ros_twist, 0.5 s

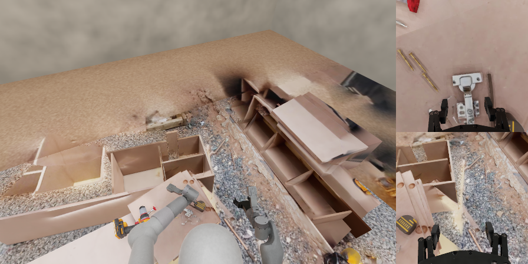R 462 -226 304, 81 11 -58, 13 -99 0, 70. L 505 118 106, 13 21 -97, 86 -51 0, 60. Camera -66 48 1403, 69 -2 -72, 0 -100 2

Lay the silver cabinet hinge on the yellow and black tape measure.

right_twist: {linear: {x: 0.000, y: 0.000, z: 0.000}, angular: {x: 0.00, y: 0.00, z: 0.00}}
right_gripper: {position: 0.070}
left_twist: {linear: {x: -0.002, y: -0.013, z: -0.020}, angular: {x: 0.00, y: 0.00, z: 0.05}}
left_gripper: {position: 0.060}
